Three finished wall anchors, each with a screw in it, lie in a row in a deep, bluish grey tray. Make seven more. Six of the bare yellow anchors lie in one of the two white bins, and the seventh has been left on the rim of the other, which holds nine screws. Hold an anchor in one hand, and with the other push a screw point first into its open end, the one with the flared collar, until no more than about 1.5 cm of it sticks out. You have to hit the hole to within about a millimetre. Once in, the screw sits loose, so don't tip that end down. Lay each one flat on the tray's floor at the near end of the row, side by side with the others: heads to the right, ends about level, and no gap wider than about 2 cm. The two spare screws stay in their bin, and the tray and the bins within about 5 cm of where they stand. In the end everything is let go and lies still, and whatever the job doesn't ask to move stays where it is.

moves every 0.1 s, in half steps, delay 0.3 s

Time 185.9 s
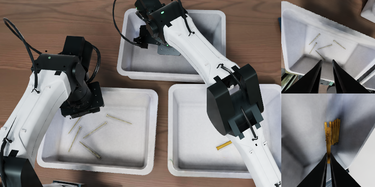C568 R511702373520590539511459590007 L450686313497600501594503533025

R508566494493500490500 L510518485492446493500
R509564495493500490500 L510518485492456493500
R508560498493502490500 L510518485492462493500
R509564500493502490500 L510518485492466493500
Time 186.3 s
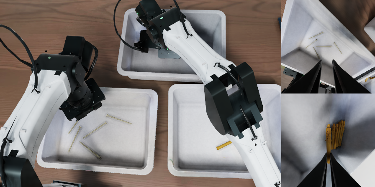C568 R511706373520590539509459591007 L450686313497600502580502560025

R510560502494502492500 L509518486492476493500
R506548503496502493500 L509518486492486493500
R506536506497502495500 L509518486492494493500
R505534504 L509518486491496496500
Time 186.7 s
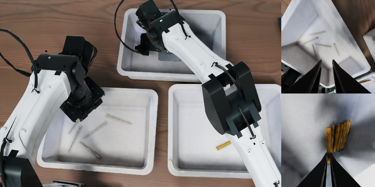C568 R512711373522590537508461592007 L450686313497600502569501573025

R505532504 L509518486491498496500
R504532503 L509518486491498496500
R504532503 L509516486493500495500
R505528502 L505512488494500497500
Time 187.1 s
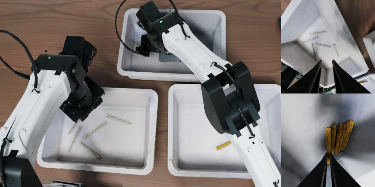C568 R512711373522590537508461592007 L450686313497600501567501575025

R503516501 L504508491
L503504496
hold
hold
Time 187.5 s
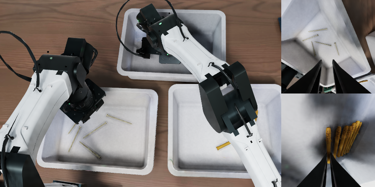C568 R512715374523590536508462592007 L451687312499600498566502575025

hold
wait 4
R500500500500500500514 L497500499500494500500
R500498500500500500507 L499500498500490500500
L500500500501476502500
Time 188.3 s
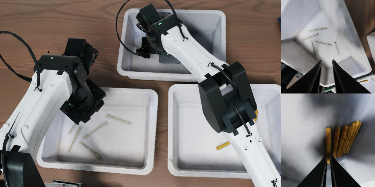C568 R512715374524590536508461592007 L451688312500600498566502575025

L500498500504464503500
R499476503504500503500 L498498501504452503500
R497452506509500504500 L499498503504446503500
R497426506513502507500 L500496504505444504500
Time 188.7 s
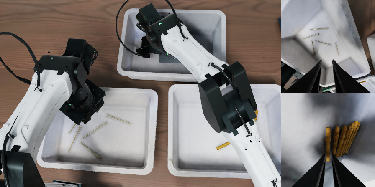C568 R512715374524590536508461592014 L451688311500600497559502581025

R497400504514502509500 L499494503506442506500
R507378492510510510500 L497494504504444507505
R516366478508518511500 L496496505505446509505
R511384487511520512500 L496496505504458507500
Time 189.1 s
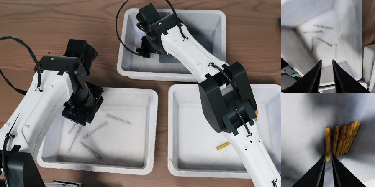C568 R512713374524590537509461591014 L452688311499600497535503594025

R515388485510526515500 L496498505504462507500
R523390474508530516500 L494502506502462508500
R527388470507532517500 L496506505502464508500
R530396462509540520508 L496534505502458508500
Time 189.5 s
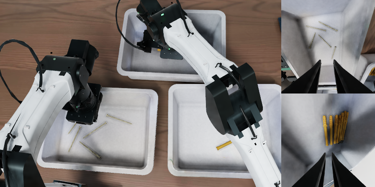C568 R515701370526591533517462591014 L452688311498600497512503599030

R532412454508544523508 L495558503502454508500
R538438439504550525509 L494578497498458508500
R543460427499552523505 L494580494498464508500
R546474424499554523506 L494556494499476507500
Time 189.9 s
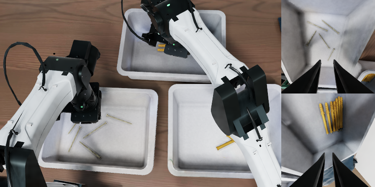C568 R521690364528592528535463586021 L452693312497600498492502600030

R544476425499554523500 L494530494499486507500
R541474428501554524500 L496510500501494506500
R538472430504554525500 L496502505501498506500
R538474430504554525500 L495500503
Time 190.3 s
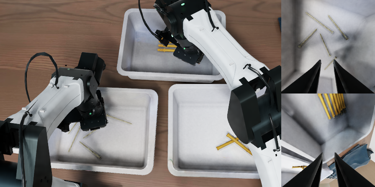C568 R530689352528595516558470575029 L452704310496600495477503597030

R539476428504554525500 L495500503
R539480428506554524500 L496498502
R539482428506554524500 L497498504
R538482426506554524500 L497498504
